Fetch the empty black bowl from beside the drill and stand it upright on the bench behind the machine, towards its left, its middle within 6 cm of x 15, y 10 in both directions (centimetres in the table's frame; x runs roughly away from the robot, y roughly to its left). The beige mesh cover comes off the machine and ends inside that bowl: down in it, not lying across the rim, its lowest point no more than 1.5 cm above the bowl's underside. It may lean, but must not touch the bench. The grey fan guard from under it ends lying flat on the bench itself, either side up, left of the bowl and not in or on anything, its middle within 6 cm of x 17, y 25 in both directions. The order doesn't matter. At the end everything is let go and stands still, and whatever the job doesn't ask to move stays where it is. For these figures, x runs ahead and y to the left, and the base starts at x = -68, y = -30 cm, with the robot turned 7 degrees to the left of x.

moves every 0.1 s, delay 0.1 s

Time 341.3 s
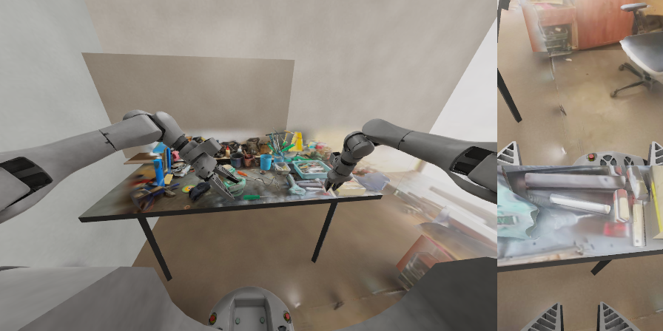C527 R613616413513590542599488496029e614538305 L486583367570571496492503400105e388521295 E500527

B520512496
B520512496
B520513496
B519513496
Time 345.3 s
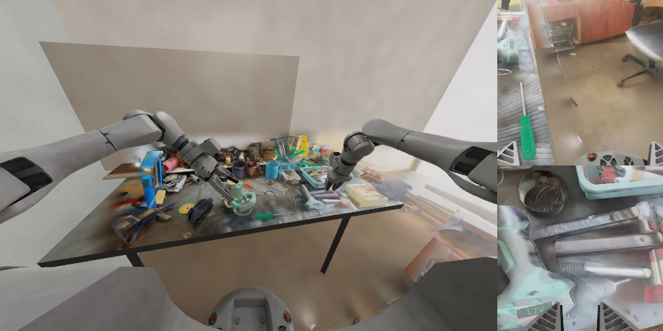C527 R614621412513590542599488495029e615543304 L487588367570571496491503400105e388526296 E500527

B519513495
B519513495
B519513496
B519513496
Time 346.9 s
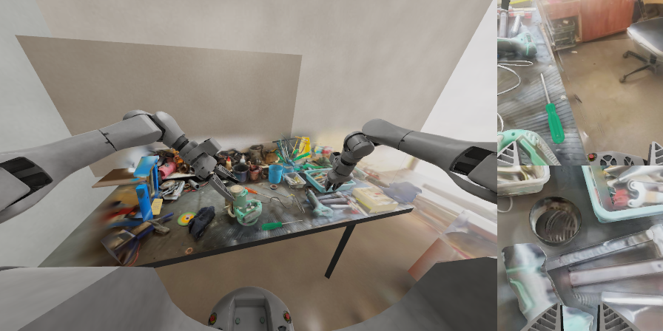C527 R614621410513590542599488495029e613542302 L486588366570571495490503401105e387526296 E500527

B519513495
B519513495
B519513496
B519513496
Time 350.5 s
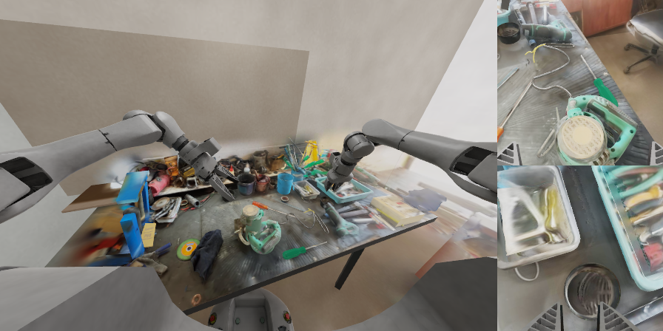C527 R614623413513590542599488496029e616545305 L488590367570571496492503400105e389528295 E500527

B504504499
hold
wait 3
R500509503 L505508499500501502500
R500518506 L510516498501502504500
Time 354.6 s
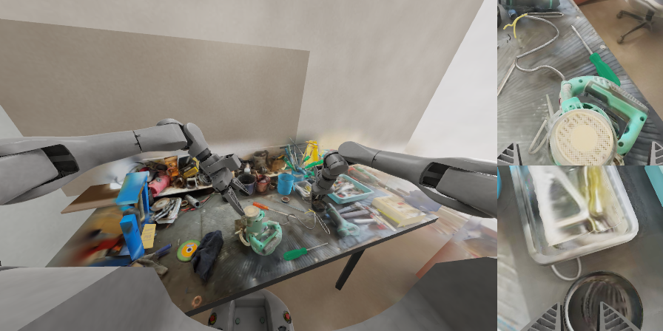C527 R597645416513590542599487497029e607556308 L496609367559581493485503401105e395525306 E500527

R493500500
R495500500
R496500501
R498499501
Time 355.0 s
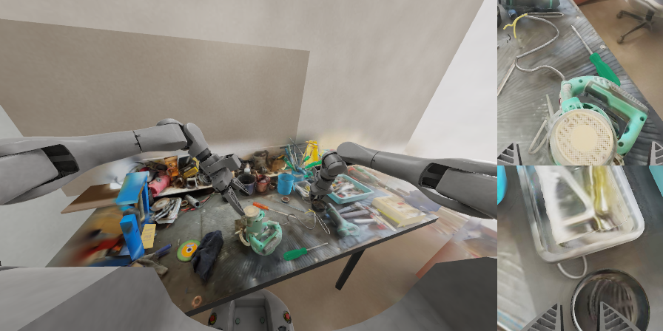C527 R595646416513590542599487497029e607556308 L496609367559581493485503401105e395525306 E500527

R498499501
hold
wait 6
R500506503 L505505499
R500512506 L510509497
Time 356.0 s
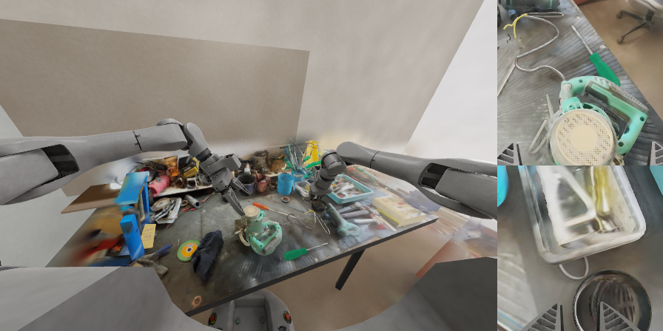C527 R594646417512590542599488496029e606557309 L497609367559581494485504401105e395525307 E500527

R502519507 L514516495
R502524506 L516521493
R501524503 L510522494e508504507
R501521501 L504521496e505503505
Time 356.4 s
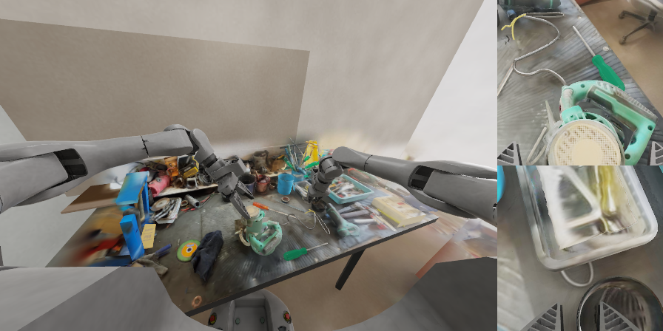C527 R594653420512590543599488496029e603559310 L502617365559581493485502401105e397527309 E500527

R502513499500500499495 L501508501500500500495
R502506498500500499495 L500502501500500500495
R502502499500500499493 L500502500500500501493
R503501499500500499493 L500502499500500501493
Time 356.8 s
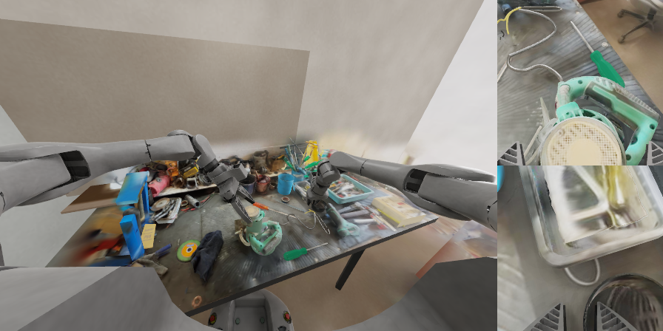C527 R594656420512590543599488496022e602560310 L502619365559581493485503401098e398527310 E500527

R503501499499500499493 L499502500500500500493
R503501499499500500493 L499501500500500500493
R503501499500500500494 L499501500500500500493
R502501498500500499495 L498501500500500501493
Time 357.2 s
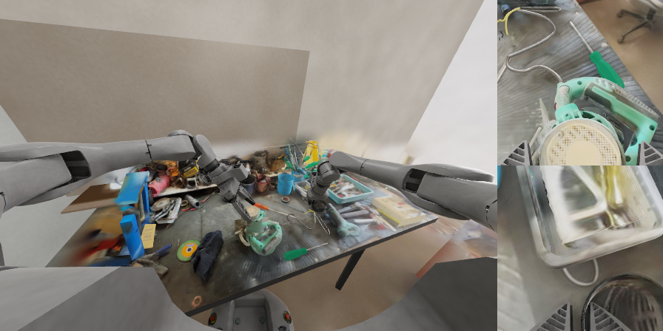C527 R594656420512590543599488496010e602560311 L502619365559580493485503401085e398527310 E500527

R503501499500500499495 L498501500500500501493
R503501499500500500495 L498501500500500500493
R502501499 L498502500500500500493
R503501499 L499502500500500500493
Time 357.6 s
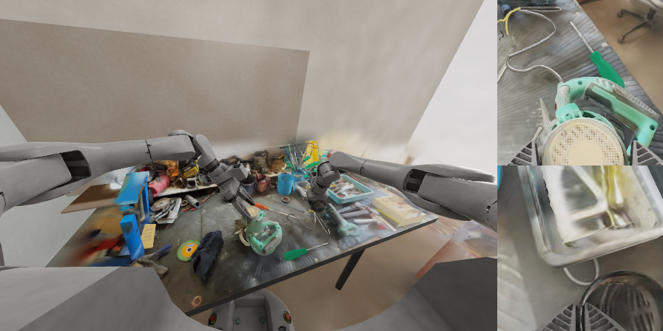C527 R594656420513589543599488496004e602560310 L502619365559580493485503401074e398527310 E500527

R503501499 L499502499499500501493
R503501499499500499507 L498502499499500501495
R503501499 L498502500500500501495
R502490500 L498497499500500500507
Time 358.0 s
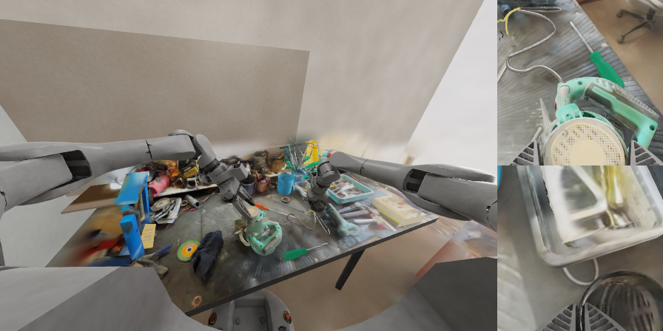C527 R594656420513590542599488496004e602560311 L502619365559581493485503401073e398527310 E500527

R502480500 L498492499
R501468502 L498486500
R502462503 L498483500
R502470503 L498487500
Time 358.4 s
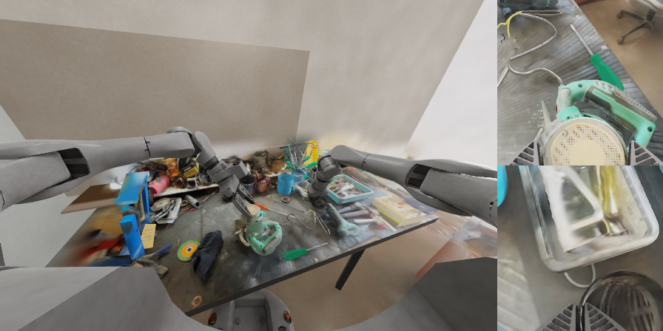C527 R593646420513590542599488496004e603557312 L502614366559580493485503401073e397526309 E500527

R499471503 L496487500
R495471502 L495487499
R494471504 L495487500e498487498
R498483502 L496492499e500488499
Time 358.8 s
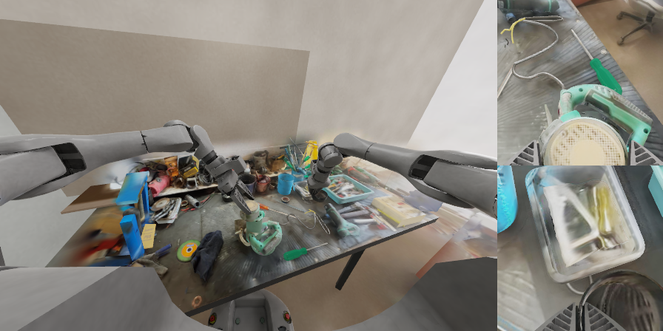C527 R592636421513590542599487496004e603553313 L501610365559580492485502401073e397523309 E500527

R496487502 L496491504
R494488501 L496492503
R493486502 L496494500
R494488501 L497495500
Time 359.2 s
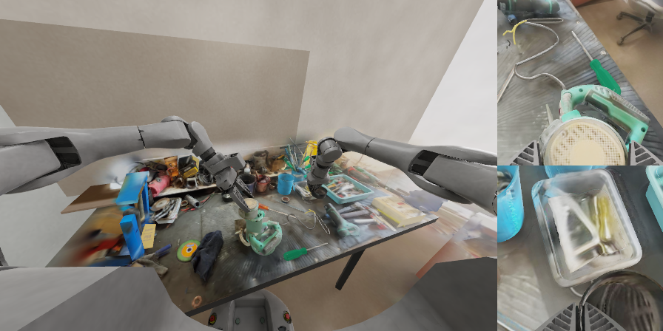C527 R590631421513590542599487496004e603551314 L499608366559581493485503401073e397520308 E500527

R495490501e504489501 L497496500
R496492501e505488501 L497496500
R499488505 L497496500e500491499
R499490503 L498496500e501490500
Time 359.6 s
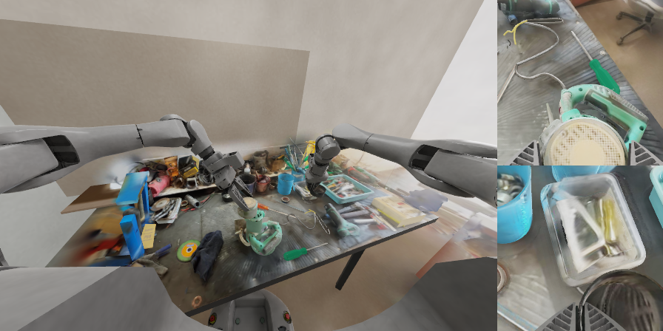C527 R587628421513590542599487496004e603548315 L499607365559581492484502401073e396519308 E500527

R499494501 L498494504
R500496500 L498495503
R501498500e504492499 L498499500
Re504493499
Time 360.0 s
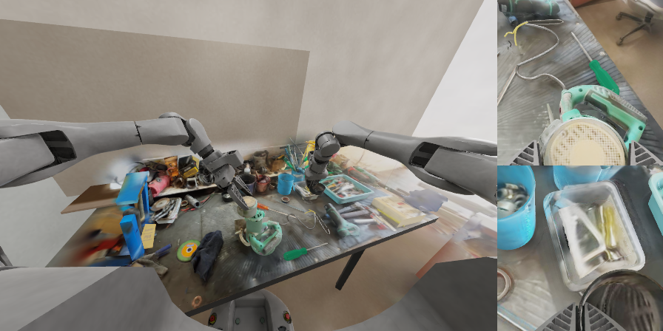C527 R587628421513590541599487496004e603547316 L498605366559581493485503401073e396517308 E500527

R502495503
R501497501
hold
R502499501
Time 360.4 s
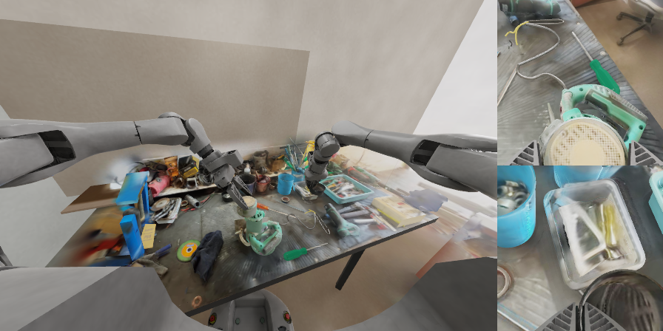C527 R586627421513590542599487496004e603545316 L498605366559581493485503401073e396517308 E500527

R502499501
R502499501
R502499501
R502499501
R503499501
R502499501
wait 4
R490499499500496500500 L494500503500495500500
R478499498500493500500 L489500505500490500500
R468499496500490500500 L483500509500486501500
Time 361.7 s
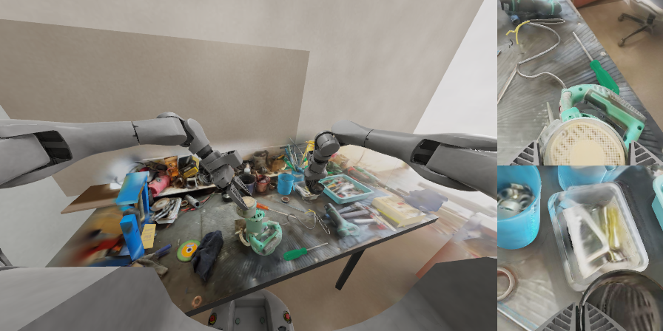C527 R583626421511590543599488500004e603545316 L496605367559580496491503400073e394517305 E500527

R463498496500489500500 L480501508500485501500
R468498497500491500500 L482501507501487500500
R468498497500490500500e497492504 L482502507500487500500
R465498497500489499500e496491505 L480502508500485501500
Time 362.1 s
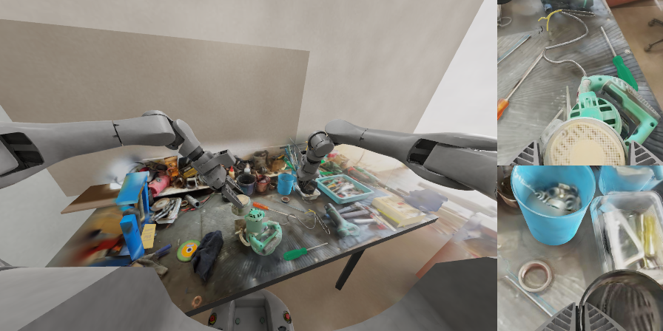C527 R570627419505590543598488514004e602545317 L490605369559580507509502400073e389516299 E500527

R469494500501491500500 L482502508500487501500
R467495500501491500500 L481503507500487501500
R465498497500490499500 L480503508500485500500
R468499495499490499500 L482503507500487500500
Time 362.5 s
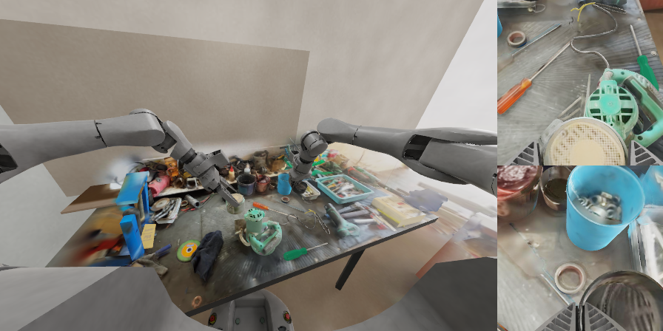C527 R557624419500589545596488526004e600543319 L483605372557580519528502404073e385516293 E500527

R468500495499490500500 L481504507500487501500
R465500494500489500500 L480504508500485501500
R469500494500490500500e494494505 L482505506500487501500
R469500493500490499500e493493506 L482506506500487501500
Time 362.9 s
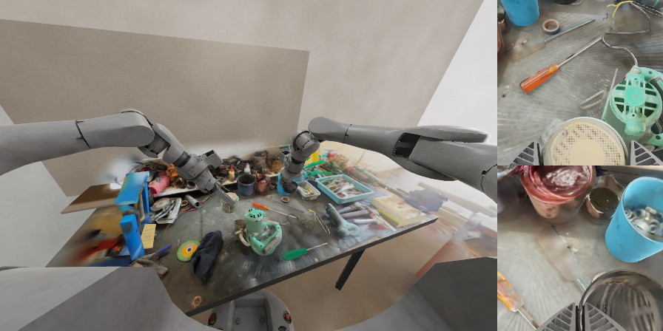C527 R545625416493590543591488539004e596542321 L476606374552581528545502411073e382516287 E500527

R465496496501490499500 L481506507500486501500
R467497495500491500500 L482506507500488501500
R469500492500490500500 L482506507501487501500
R467501491500489499500 L480507508501485501500
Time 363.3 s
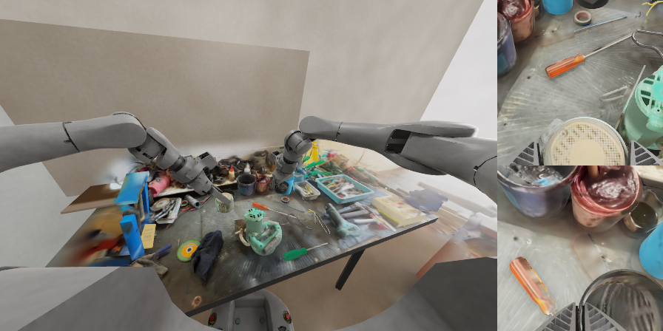C527 R532623415488589543586488549004e593540323 L470608376546580538561502421073e381517283 E500527

R469501490500490499500 L482507506500487501500
R469501490500490500500 L483507506500487500500
R467502488499489500500 L482508508500486500500
R471502489499491499500e490493506 L484508507500488501500
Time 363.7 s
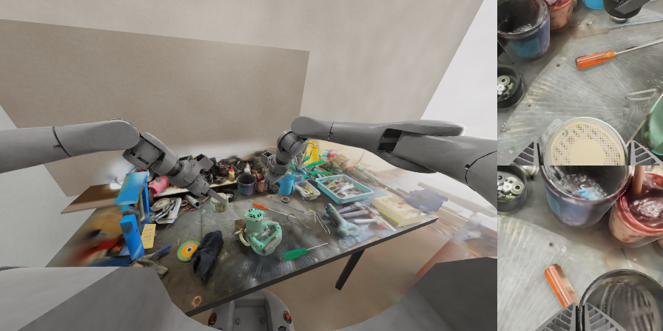C527 R519623411482589541578488561004e589540325 L463611378538581546575502434073e379518280 E500527

R470502489500491499500e490492506 L484509507500488501500e498508496
R465498490501489500500 L483511507500486500500e498509496
R469499490500490500500 L485517501499487500500
R470502487500491500500 L485514503500487500500
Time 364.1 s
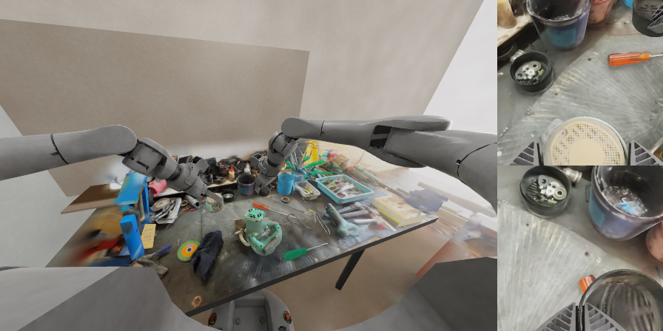C527 R507624406477590538570488571004e585538327 L457614380529581551586502449073e379520279 E500527

R469503485500490499500 L483513507500486501500
R472504485500490500500 L485513506500488501500
R471504485500490500500 L487513506500488500500
R469504484500490499500e488493505 L486516506500485500500
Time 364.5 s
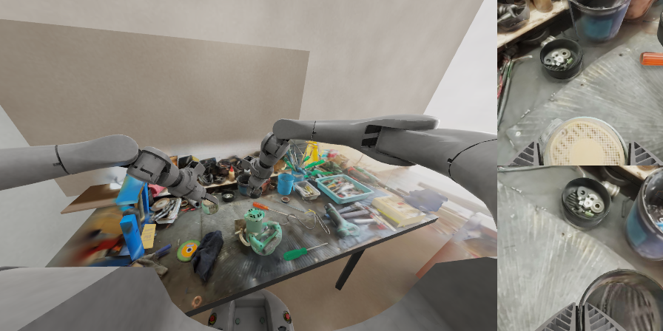C527 R497625401472590535560488579004e581537328 L451619383519581556594502465073e379522279 E500527

R471503485500491500500e488492505 L488514505500487500500
R470500487501490500500 L489515505500488500500
R468503485500489500500 L486518506500486500500
R470504485500491500500 L488517505500488500500
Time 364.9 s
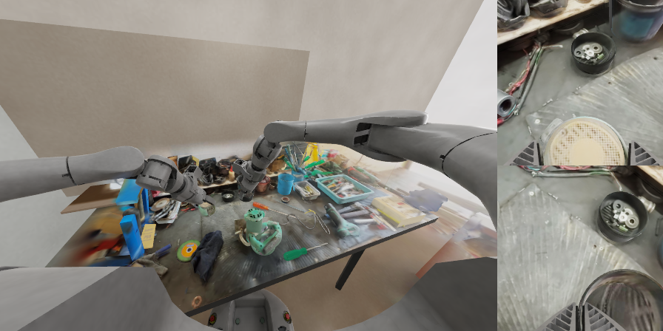C527 R485626394468590530548488587004e576536330 L445625385507581559599502484073e380525282 E500527

R472508487500492500500 L487518505500488500500
R471513485500491500500 L485520506500485500500
R474513485500492500500 L488518505499487500500
R478520486500494500500 L488520505499488500500
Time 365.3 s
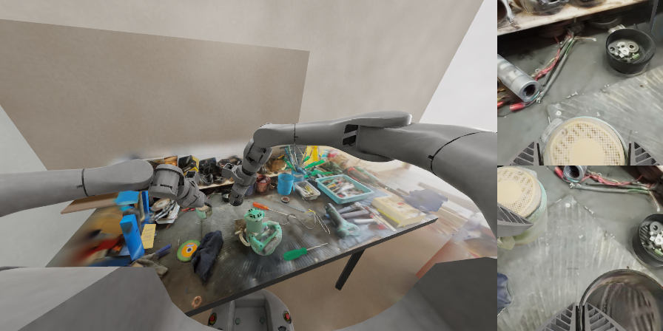C527 R474629389465590527539487591004e571538330 L440631387497581559600502502073e381530286 E500527

R479527487500494500500 L485524506500486501500
R482526487499495500500 L487522505500487501500
R487526490 L490523507500490500500
R491530493 L489514519504490500500
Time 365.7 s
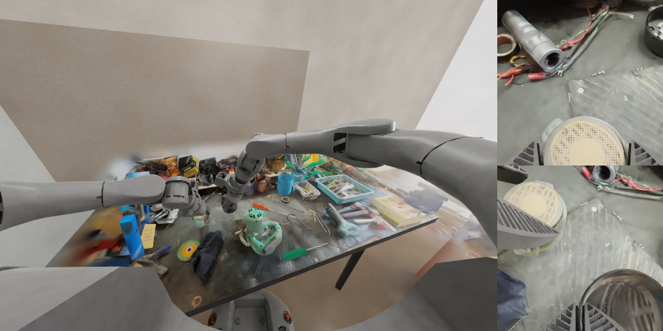C527 R468638385463589525533487593004e567542330 L435642387487582556598502519073e385533292 E500527

R493532492 L488525511502490501500
R495520495 L493514508501494501500
R497516496 L498506511502498500500
R498516498 L498514505
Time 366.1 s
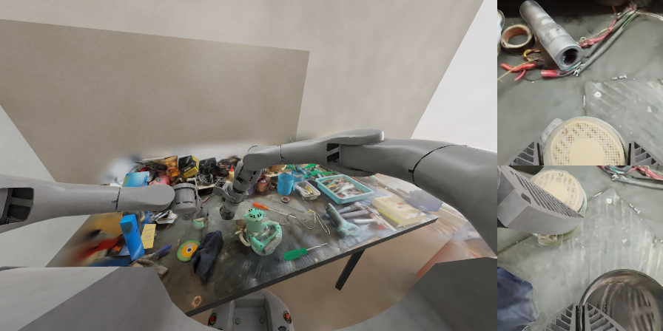C527 R466647384463590525533488594004e565547329 L432650389482581556596502528073e388535298 E500527

R498517497 L498518501
R498514497 L498515500
R498512498 L499512501
R499510498e497511497 L499510501
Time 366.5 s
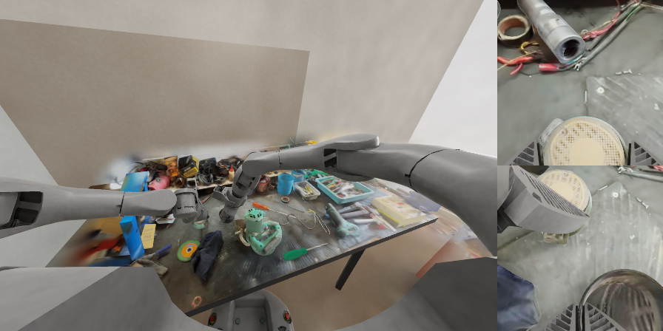C527 R465652383463590525533488594004e564550328 L431656389482581556596502528073e389537299 E500527

R499508498e498510497 L499508501e505499507
R499508497 L499508501e506498508
R500508499 L500500508
R499507498 L500501506
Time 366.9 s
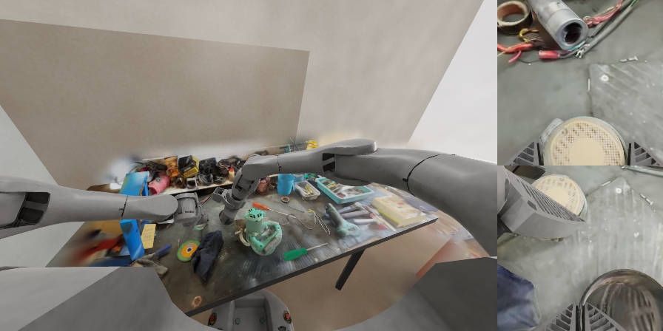C527 R465654383463590525533487593004e563552328 L431659389482581555596502528073e391537301 E500527

R499506497 L499504502
R499504498 L499503501
R500503499
R500502499 L500500502
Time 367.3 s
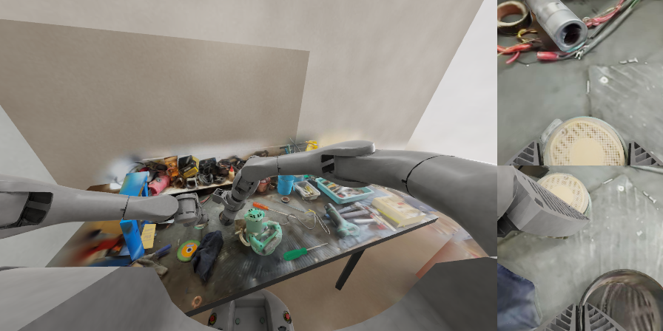C527 R465655383463590525533488593004e563553327 L431660389482581555596502528073e391538301 E500527

R500502498 L500500502
R500502498
R500502498
R500502499
R500502499
R500502499
R500502499
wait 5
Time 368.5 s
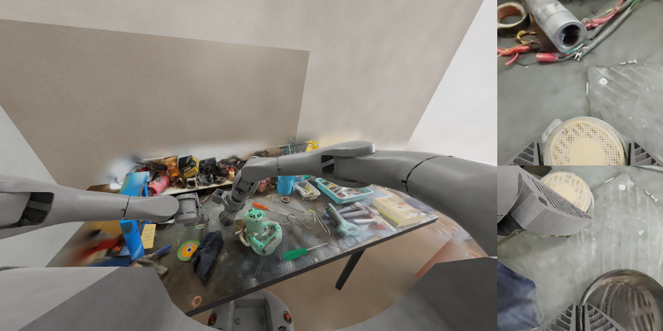C527 R465656382463590525533488594004e563553327 L431660389482581556596502527073e391538302 E500527

hold
R500500500500499500521 L500500500500500500514
R500500500500499500521 L500500500500500500514
R500499500500500500514 L500500500500500500509
hold
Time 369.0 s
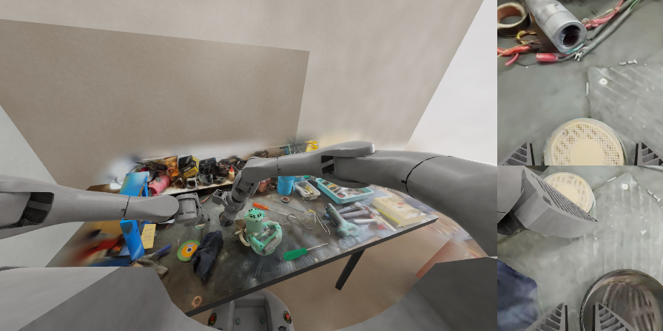C527 R465656382463590524532488594023e563553327 L431660389482581556596502527085e391538301 E500527

hold
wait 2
R500493500 L500492500
R500486500 L500484500500501501500
R501478502 L499484501497508502500
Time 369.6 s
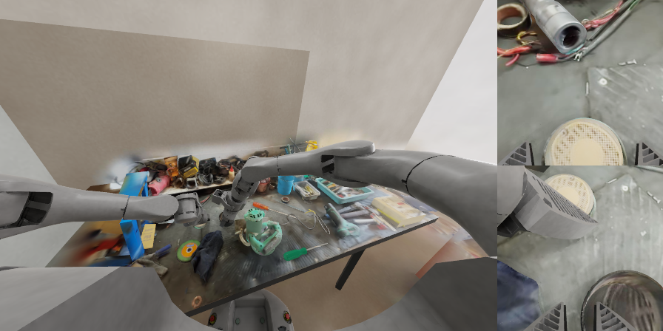C527 R464654381463590524532488594023e563552328 L431658389482581556596503527085e390536301 E500527

R502473502 L499490500494515503500
R504472503 L498493501493517503500
R507472504 L497494501492517504500
R514475506 L497494502493517504495
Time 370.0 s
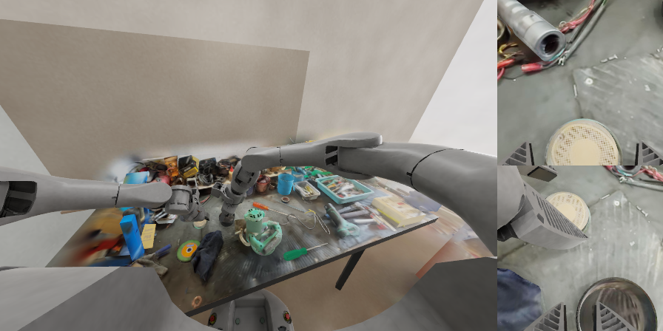C527 R465644382463590524532488594023e565547329 L431656388491586551600508504085e389530299 E500527

R518477507 L497494502493517504495
R522481507 L498495501493517504493
R523483507 L499495502493518504493
R525484508 L499496501493518504493
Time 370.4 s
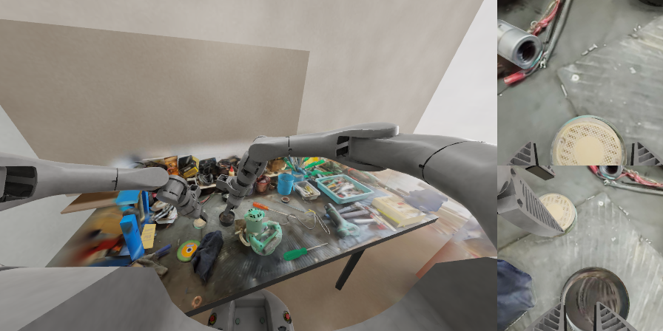C527 R472636384463590524532488594023e571542330 L431655389498590543597512478074e390524301 E500527

R525484509 L498496501493517504493
R526485509 L499496501493517504494
R527486508 L499496501492517504500
R528487508 L499496500492517504500
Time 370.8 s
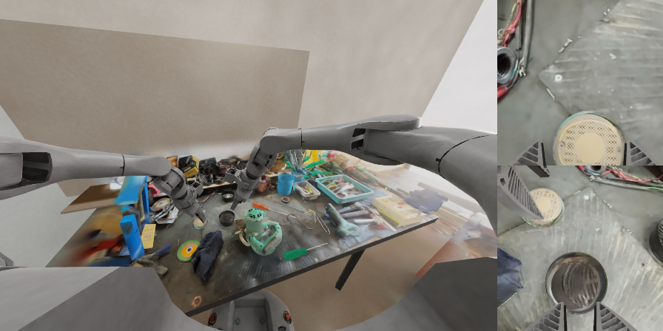C527 R481630387463589524532488594023e579537329 L431654389503594533588513454066e394520306 E500527

R527486508 L499496501493517504500
R527486508 L500496501493517504500
R527487508 L501495501493517504500
R527487508 L501495501493517503500
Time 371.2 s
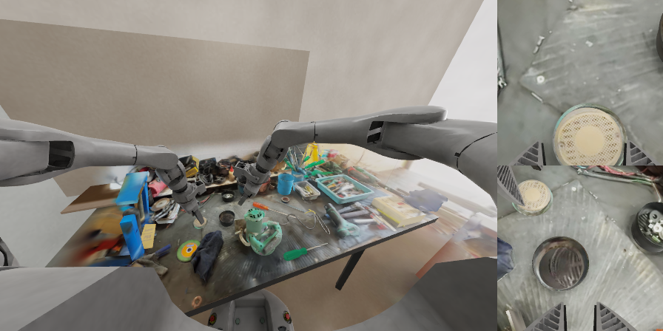C527 R490625389463590524532488594023e586533327 L431654388505597522573511432066e401517312 E500527

R526486508 L501495501493517503500
R523486508 L502494503494516503500
R520488507 L503494504495514503500
R516490506 L502495504496511502500
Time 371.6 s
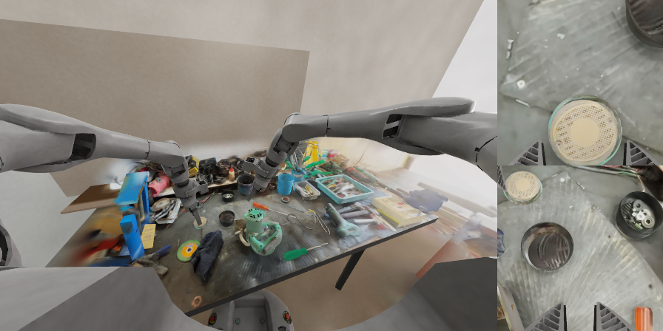C527 R499620392463590524532488594023e591530325 L430654387504599511555507417066e409514317 E500527

R510494504 L502496504498506501500e506500504
R508496503 L502497503499505501500e504501502
R508496502 L500501497497505501500
R508496503 L500500498497505501500
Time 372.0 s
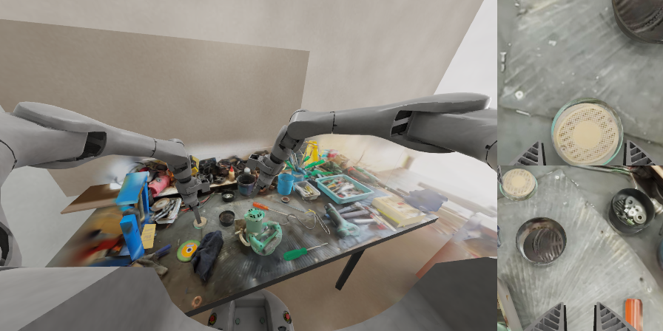C527 R502618393463590524533488594023e594528324 L430653388504600507547504412066e412514320 E500527

R507496503 L501498501498504501500
R507496503 L500498502499504501500
R507496503 L500498502499504500500
R507497502 L501497501498504500500
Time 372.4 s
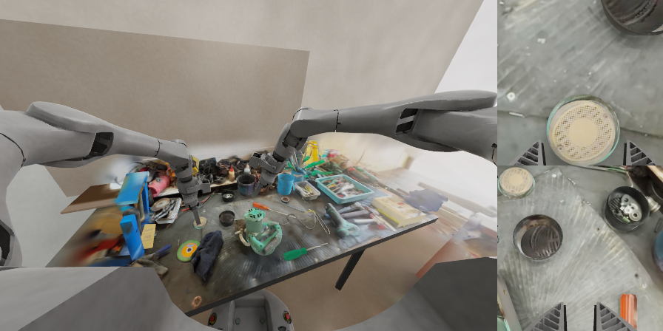C527 R505616394463590525533488594023e595527323 L431653388503600504542503409066e415514321 E500527

R505498502 L500497501499503501500
R503499501 L501498502
L500498501
hold
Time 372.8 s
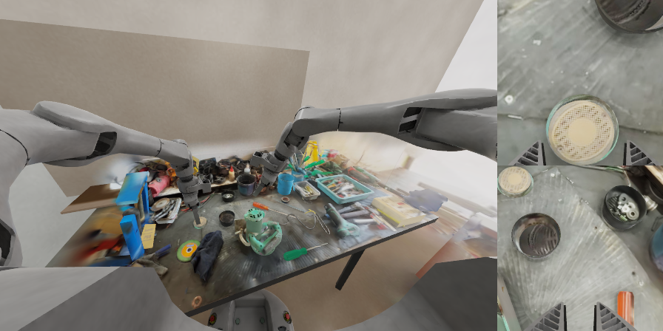C527 R506616394463590525533488594023e596526323 L431653388502600503539502408066e416514322 E500527

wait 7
L501502501
L502504502
L503506502
L505507501
L505507501
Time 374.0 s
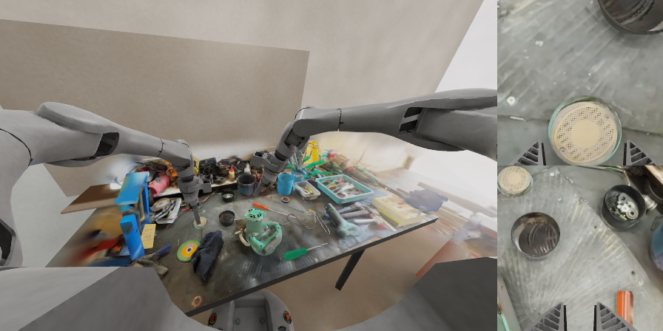C527 R506616394463590525533488594023e596526323 L431654389502600503540502408066e417515322 E500527

L505507502
L505507502
L505507502
L504508501
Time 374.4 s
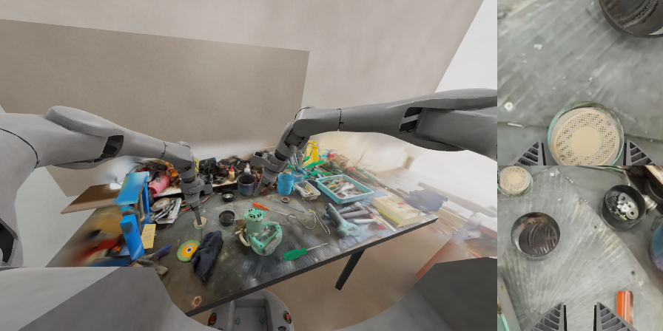C527 R506616394463590525533488594023e596526323 L432656389502600503540502408066e419517323 E500527

L504508500
L503506500
L503505500
L503505500
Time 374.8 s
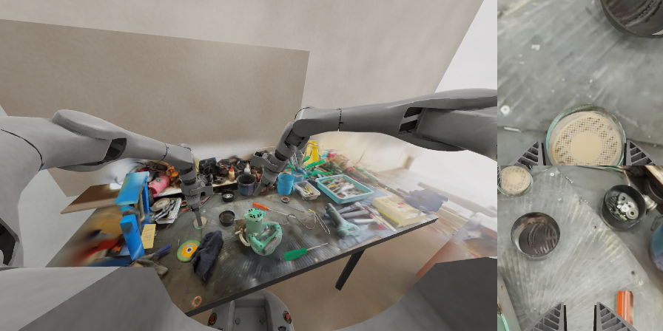C527 R506616394463590525533488594023e596526323 L432658390502600503539502408066e419518323 E500527

L503505500
L503505500
L503505501
L503504501
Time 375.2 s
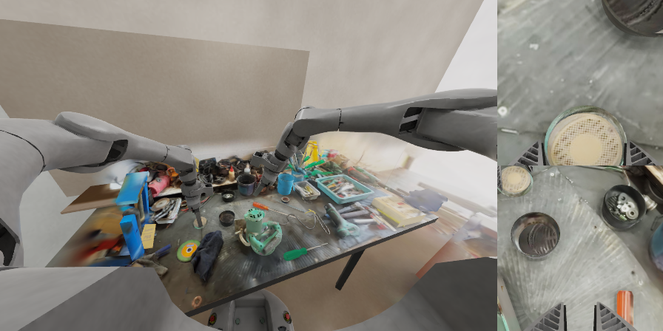C527 R506616394463590525533488594023e596526323 L432660390502600503540502408066e420519324 E500527

L503504500
L502504500
L502504500
L500500500
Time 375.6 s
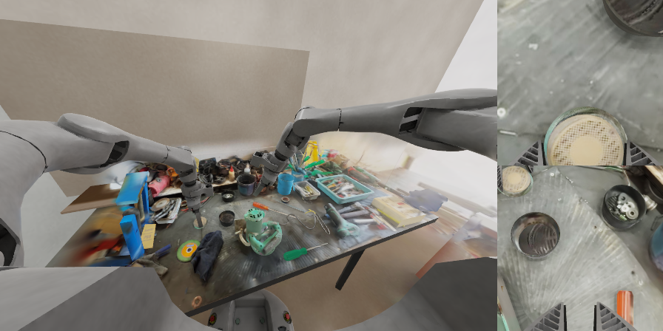C527 R506616394463590525533488594023e596526323 L432660390502600503540502408066e420520324 E500527

hold
hold
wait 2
L501500500500500500495
L500500500500500500495
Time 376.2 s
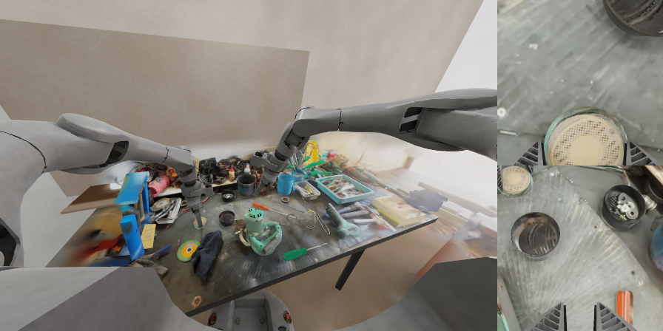C527 R506616394463590525533488594023e596526323 L432660389502600503539502408064e420520324 E500527

L500500500500500500494
L500500500500500500494
L500500500500500500494
L500500500500500500494
